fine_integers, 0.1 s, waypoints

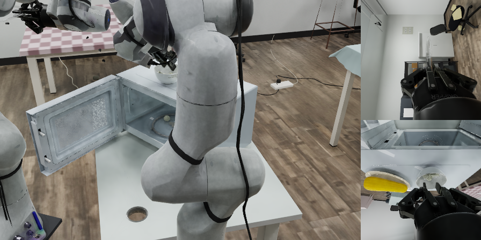R 564 -2 324, 53 -24 -81, 42 91 1, 37. L 497 525 478, -2 100 -1, 0 -1 -100, 9. Camera -612 -411 852, 82 25 -52, 30 -95 0
56372,-211,32367,5435,24681,-1634,3719,49662,52506,47774,-15784,-202,155,906

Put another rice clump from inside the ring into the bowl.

55120,447,36367,5303,24708,-1750,3709,49601,52519,47744,-15802,-87,98,4
